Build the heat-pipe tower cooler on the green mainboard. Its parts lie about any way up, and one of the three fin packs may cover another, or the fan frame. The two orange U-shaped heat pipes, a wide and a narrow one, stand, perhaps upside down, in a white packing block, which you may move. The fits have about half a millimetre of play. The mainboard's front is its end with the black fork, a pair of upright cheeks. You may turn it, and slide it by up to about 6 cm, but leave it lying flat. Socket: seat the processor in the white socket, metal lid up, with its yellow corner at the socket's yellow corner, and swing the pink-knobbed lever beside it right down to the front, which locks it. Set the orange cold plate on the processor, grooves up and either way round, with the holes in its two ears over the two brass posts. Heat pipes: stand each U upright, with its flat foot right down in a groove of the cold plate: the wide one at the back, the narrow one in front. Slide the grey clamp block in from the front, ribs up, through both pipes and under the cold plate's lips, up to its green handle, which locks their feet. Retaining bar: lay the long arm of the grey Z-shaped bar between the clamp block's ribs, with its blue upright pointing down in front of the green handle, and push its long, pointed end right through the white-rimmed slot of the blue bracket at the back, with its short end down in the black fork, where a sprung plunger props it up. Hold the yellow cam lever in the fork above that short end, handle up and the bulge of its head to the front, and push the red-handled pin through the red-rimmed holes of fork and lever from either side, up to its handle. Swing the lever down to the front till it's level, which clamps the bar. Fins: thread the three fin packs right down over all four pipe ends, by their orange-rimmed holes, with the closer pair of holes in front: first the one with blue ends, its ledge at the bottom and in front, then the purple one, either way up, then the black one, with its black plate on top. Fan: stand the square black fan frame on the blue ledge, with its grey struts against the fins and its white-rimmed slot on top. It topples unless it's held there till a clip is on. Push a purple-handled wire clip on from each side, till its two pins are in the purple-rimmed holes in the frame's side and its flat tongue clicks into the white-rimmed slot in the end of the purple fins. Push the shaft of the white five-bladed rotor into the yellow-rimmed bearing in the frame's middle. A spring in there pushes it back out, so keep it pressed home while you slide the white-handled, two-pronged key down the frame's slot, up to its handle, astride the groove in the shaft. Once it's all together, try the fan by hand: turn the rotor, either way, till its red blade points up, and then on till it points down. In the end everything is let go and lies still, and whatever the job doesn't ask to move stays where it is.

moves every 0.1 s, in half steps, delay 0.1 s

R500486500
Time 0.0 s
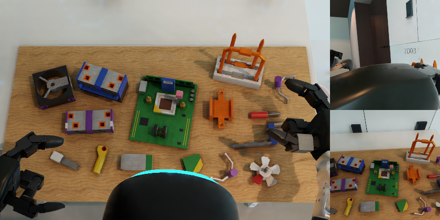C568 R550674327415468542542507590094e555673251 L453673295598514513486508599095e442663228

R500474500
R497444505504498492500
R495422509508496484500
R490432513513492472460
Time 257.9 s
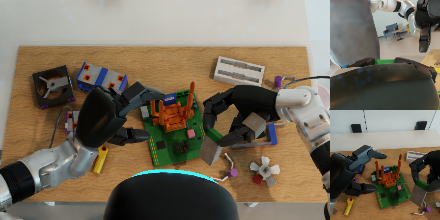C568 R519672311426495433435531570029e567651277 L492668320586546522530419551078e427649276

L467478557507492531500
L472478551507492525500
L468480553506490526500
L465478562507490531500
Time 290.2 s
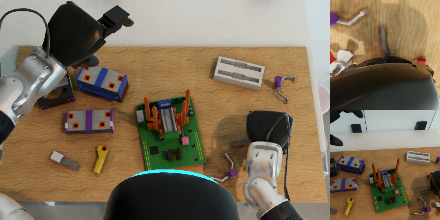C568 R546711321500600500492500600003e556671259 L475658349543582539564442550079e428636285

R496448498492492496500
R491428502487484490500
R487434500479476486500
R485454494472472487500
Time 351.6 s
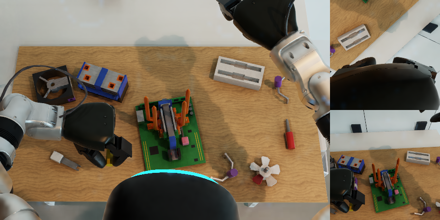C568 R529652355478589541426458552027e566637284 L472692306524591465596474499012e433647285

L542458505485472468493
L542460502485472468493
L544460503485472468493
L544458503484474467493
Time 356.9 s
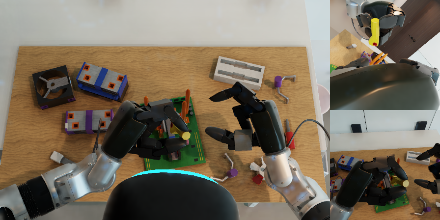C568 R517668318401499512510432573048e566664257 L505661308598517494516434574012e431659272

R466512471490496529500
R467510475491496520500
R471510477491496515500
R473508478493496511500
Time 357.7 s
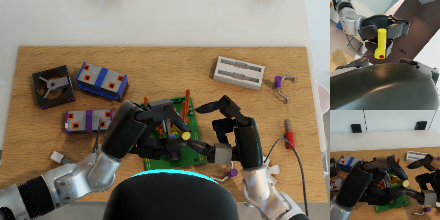C568 R510669315402483513520438576048e561669255 L505661308598517494516434574012e431659272

R476504489
R483504488
R487504487
R490504487e493506488
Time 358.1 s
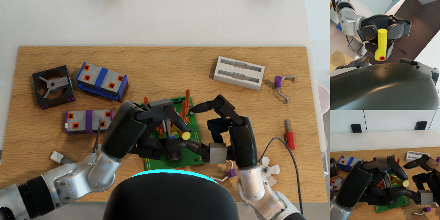C568 R508669315402483512520439576048e560670255 L505661308598517494516434574012e431659272

R490506487
R491506489
R493502491
R494502492
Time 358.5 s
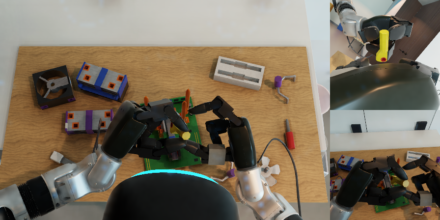C568 R507669314402482511520439577048e559670254 L505661308598517494516434574012e431659272

R496502495
hold
hold
hold
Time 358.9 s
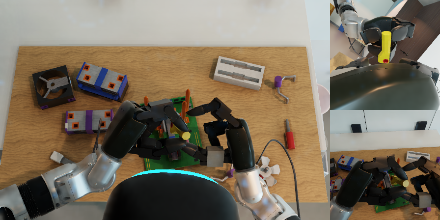C568 R507669314402482510519439577048e559670254 L505661308598517494516434574012e431659272

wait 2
R496500501
R488498502
R490498500
R487496500
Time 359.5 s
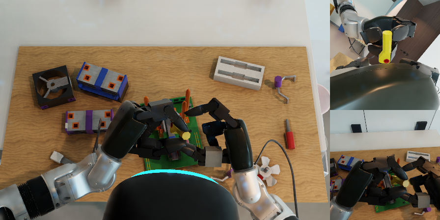C568 R506670314402482511519440578048e558671254 L505661308598517494516434574012e431659272

R486496501
R488496502
R487496500
R486494501
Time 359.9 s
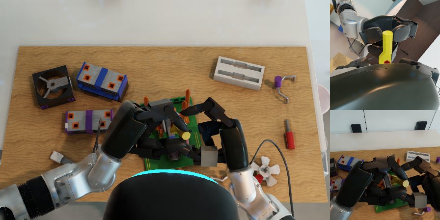C568 R504670314402483511519440578048e557671254 L505661308598517494516434574012e431659272

R486494501
R493494501502500499460
R496496501502500499460
R497496500502500499461
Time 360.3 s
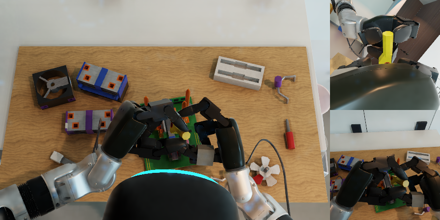C568 R502669314402483511519440578027e557672255 L505661308598517494516434574012e431659272

R499498498500500500476
R497496500500500500486
R499498498501500502486
R499498498501500502486
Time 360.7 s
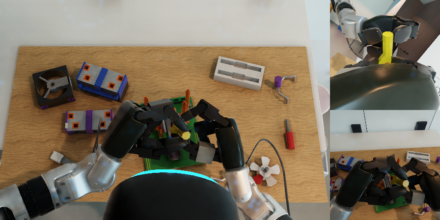C568 R502669314402483512519440578019e557672255 L505660309598517494516434574012e431659272

hold
hold
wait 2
L500502500500500500528
L500502500500500500528
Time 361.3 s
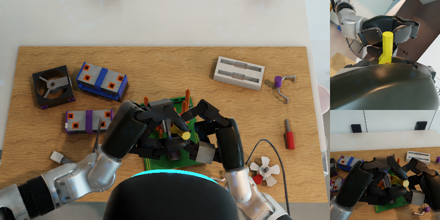C568 R502669314402483511520440577019e557672255 L505660308598516494516434573013e431659272

L500502500500500500519
R502502503 L500502500500500500514
R502502503 L500500500500500500510
R502502503 L499500498500500500507
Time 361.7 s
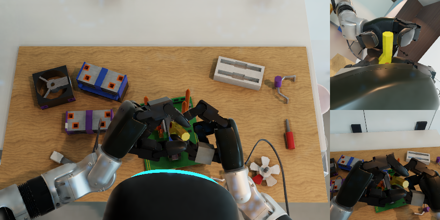C568 R502668314402482511519439577019e557672255 L505661309598517494516434574027e431659272

L499500498500500500506
L499500498500500500505
L499500498500500500505
L492498499
L483498501
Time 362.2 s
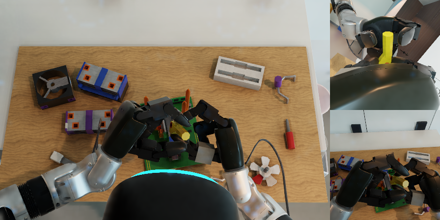C568 R502669314402482511520439577019e557672255 L504661308598517494516434573029e431658272

L473494504
L467490506
L468492508
L479494506
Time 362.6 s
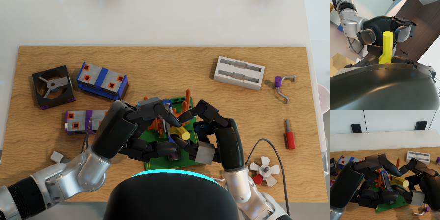C568 R502669314402483511520439577019e557672255 L500660308598517493517434573029e429656271

L484496505
L484496505
L481496505
L482496507
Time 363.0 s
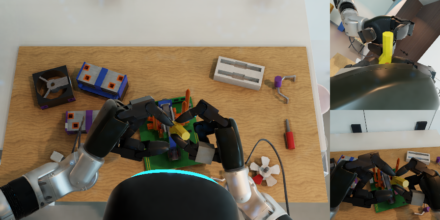C568 R502669314402483511520439577019e557672255 L498659308598517493517434573029e427654270

L482496507
L482496507
L484498505
L489498506
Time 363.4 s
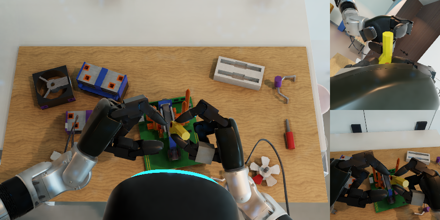C568 R502669314402483511520439577019e557672255 L495659309598517493517434573029e426653269

L494500505
L495500507
L495500507
L495500507
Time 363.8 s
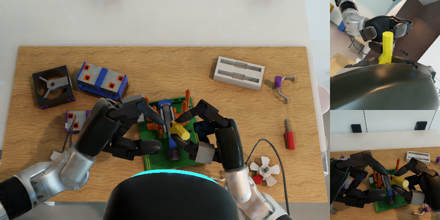C568 R502669314402483511519439577019e557672255 L494659309598517493516434573029e426652269

L497500505
L498500501
hold
hold
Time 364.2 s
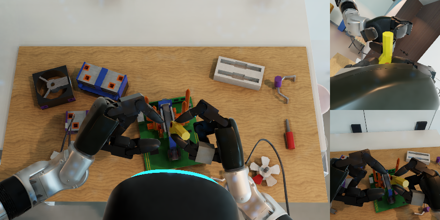C568 R502669314402483511519439577019e558671255 L494659309598517493516434573029e426652269

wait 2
R503506495487492493490
R508510491474486487490
R510510487468482485490
R506510485464480487490
R506512485464480487490
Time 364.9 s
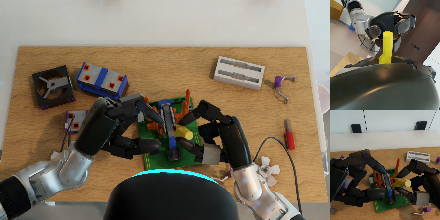C568 R504671312400494504506452587019e563667254 L494659309598517493516434573029e426652269

R506510485464480487490
R509510485464482487490
R509510485463482486490
R510510487463482486490
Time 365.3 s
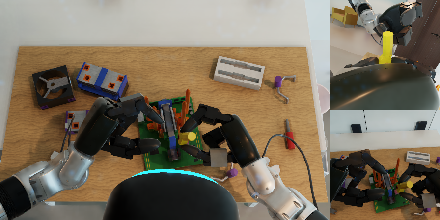C568 R506674310400504492491472596019e568662256 L494659309598517494516434573029e426652269

R510510487465482485490
R510512487465482485490
R511510488466482486490
R511512488463482486490
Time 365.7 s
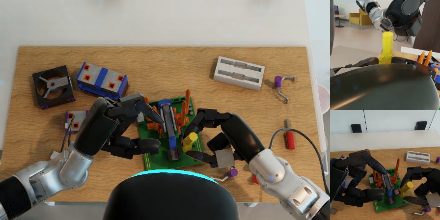C568 R508676308403511479478494597019e572656259 L494659309598517494516434573029e426652269

R513512487463482486490
R513514487463482483490
R516516488463484483490
R516518488463484483490
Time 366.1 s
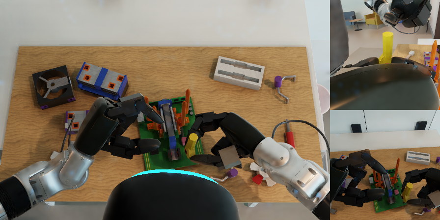C568 R509678305408514464467516593019e573652264 L494659309598517494516434573029e426652269

R517518489463484483490
R517518489463484483490
R517518489462484482490
R515516490463484483490
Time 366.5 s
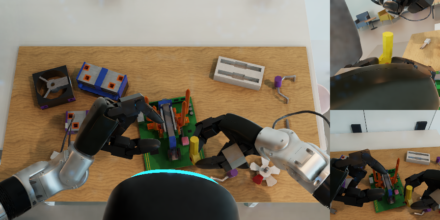C568 R511681303413515452460536584019e572649269 L494659309598517494516434573029e426652269

R515516490463484483490
R515516490463486483490
R514516492469488484490
R512512496477490487490
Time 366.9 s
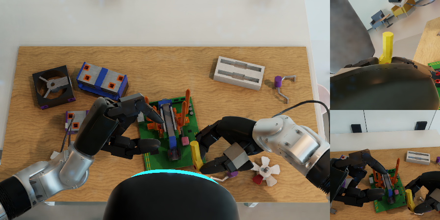C568 R513683300421510439456559567019e570647276 L494659309598517494516434573029e426652269

R510510497480490488490
R512510498477490487490
R512510498479490486490
R510508500484494490490
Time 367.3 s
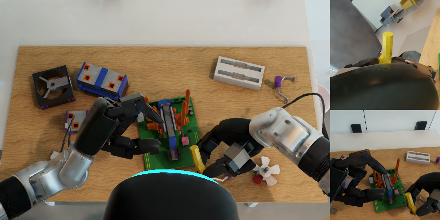C568 R515685299427507433455569556019e567646279 L494659309598517494516434573029e426652269

R508506501488496492490
R504502505493498495490
R501500507
R501500507
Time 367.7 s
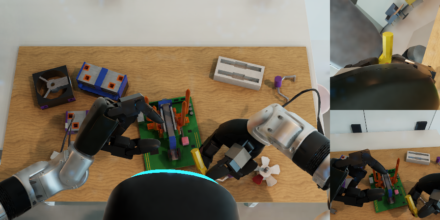C568 R516686298429505429457576549019e566646281 L494659309598517494516434573029e426652269

R501498507
R501498507
R501496507
R501498507
R499498506
